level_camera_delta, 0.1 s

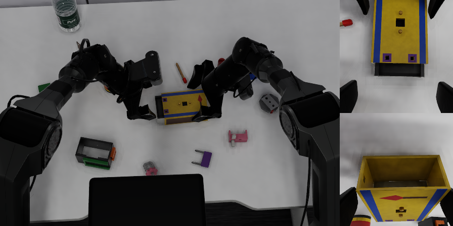R 64 1109 584, -49 87 -6, 11 -1 -99, 87. L -50 1078 572, 49 87 5, 12 -1 -99, 81. Camera 1144, 0 89 45, 100 0 0

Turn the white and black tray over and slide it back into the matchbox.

R501501498500499500499 L500500500500500500499
